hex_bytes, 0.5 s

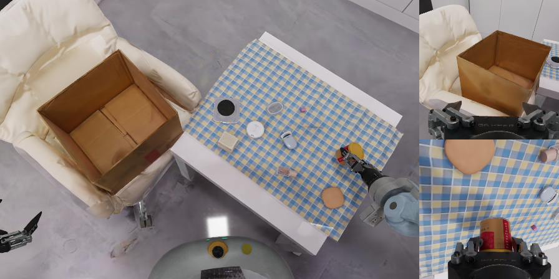R 423 1002 251, -9 73 67, -85 -41 33, 56. L -446 819 79, 24 59 77, 96 -2 -28, 104. Camera 1075, 0 96 28, 100 0 0

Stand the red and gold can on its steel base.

83079083579A6D6437DC2800800800800800800000
